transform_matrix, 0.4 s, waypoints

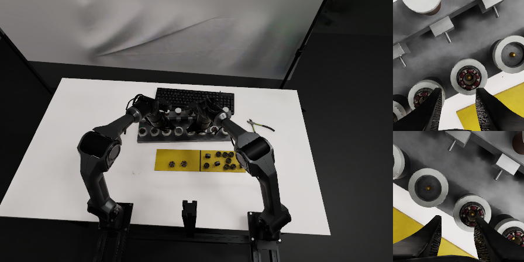R 394 -23 104, 16 10 -98, 57 -82 1, 33. L 385 157 108, 17 -8 -98, -39 -92 0, 33. Camera -131 -20 983, 50 1 -86, 6 -100 2
right matrix: 0.806 0.570 0.159 0.394 0.560 -0.822 0.104 -0.023 0.190 0.005 -0.982 0.104; gripper: 0.033
left matrix: 0.907 -0.385 0.172 0.385 -0.378 -0.923 -0.076 0.157 0.188 0.004 -0.982 0.108; gripper: 0.033

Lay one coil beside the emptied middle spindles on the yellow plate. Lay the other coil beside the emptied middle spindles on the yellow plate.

right matrix: 0.822 0.551 0.144 0.409 0.542 -0.835 0.100 -0.035 0.175 -0.004 -0.985 0.103; gripper: 0.032
left matrix: 0.909 -0.383 0.165 0.391 -0.377 -0.924 -0.069 0.138 0.179 0.000 -0.984 0.104
